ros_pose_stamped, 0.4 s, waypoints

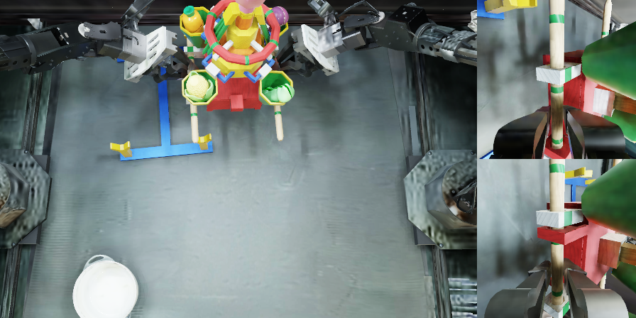R 246 -94 110, -7 82 -57, -4 57 82, 11. L 234 70 124, 6 -77 -63, 5 -63 78, 10. Camera -151 -21 908, 26 0 -97, 0 -100 0
right_pose: {position: {x: 0.2456, y: -0.0935, z: 0.1099}, orientation: {x: 0.032, y: -0.887, z: -0.461, w: 0.023}}
right_gripper: {position: 0.0109}
left_pose: {position: {x: 0.2343, y: 0.0700, z: 0.1238}, orientation: {x: 0.902, y: 0.034, z: 0.017, w: 0.429}}
left_gripper: {position: 0.0098}

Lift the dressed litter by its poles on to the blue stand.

right_pose: {position: {x: 0.2455, y: -0.0795, z: 0.1099}, orientation: {x: 0.034, y: -0.886, z: -0.461, w: 0.025}}
right_gripper: {position: 0.0000}
left_pose: {position: {x: 0.2323, y: 0.0860, z: 0.1118}, orientation: {x: 0.907, y: 0.036, z: 0.014, w: 0.419}}
left_gripper: {position: 0.0000}
